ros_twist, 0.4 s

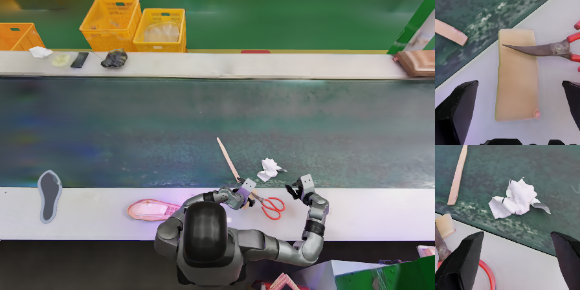R 272 -363 128, 77 29 -57, 34 -94 -2, 59. L 241 -162 59, 43 -39 -81, -65 -76 2, 75. Camera -145 -22 1052, 56 -1 -83, 0 -100 1

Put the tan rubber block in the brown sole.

right_twist: {linear: {x: -0.001, y: 0.001, z: -0.001}, angular: {x: 0.00, y: 0.01, z: 0.00}}
right_gripper: {position: 0.060}
left_twist: {linear: {x: 0.006, y: 0.007, z: 0.000}, angular: {x: 0.01, y: -0.01, z: -0.01}}
left_gripper: {position: 0.074}
